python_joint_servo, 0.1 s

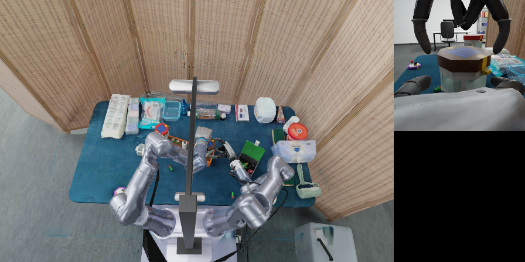R joints 49 -85 -6 -100 -55 76 39, 406 -109 171, 14 99 -1, 99 -14 -1, 87, tips -17 78 138, -22 154 133, -28 82 85, -45 82 78, -63 85 72. L joints -129 -78 -5 -94 -55 61 53, 411 -82 219, -4 -26 -96, 99 -15 0, 91, tips 0 71 141, 10 154 148, 16 84 79, 34 89 74, 51 88 66. Camera -188 -7 1331, 52 -1 -85, 2 -100 3
right.servo_j([0.847, -1.491, -0.102, -1.737, -0.959, 1.333, 0.682])
right.gripper.move(0.087)
right.move_thumb(-0.017, 0.078, 0.138)
right.move_index(-0.022, 0.154, 0.133)
right.move_middle(-0.028, 0.082, 0.085)
right.move_ring(-0.045, 0.082, 0.078)
right.move_little(-0.063, 0.085, 0.072)
left.servo_j([-2.254, -1.362, -0.085, -1.645, -0.961, 1.056, 0.929])
left.gripper.move(0.091)
left.move_thumb(0.000, 0.071, 0.141)
left.move_index(0.010, 0.154, 0.148)
left.move_middle(0.016, 0.084, 0.079)
left.move_ring(0.034, 0.089, 0.074)
left.move_little(0.051, 0.088, 0.066)

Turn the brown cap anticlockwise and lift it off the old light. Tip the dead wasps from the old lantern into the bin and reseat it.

right.servo_j([0.854, -1.511, -0.091, -1.730, -0.945, 1.337, 0.668])
right.gripper.move(0.094)
right.move_little(-0.063, 0.085, 0.073)
left.servo_j([-2.248, -1.382, -0.081, -1.634, -0.949, 1.058, 0.916])
left.gripper.move(0.097)
left.move_index(0.010, 0.153, 0.148)
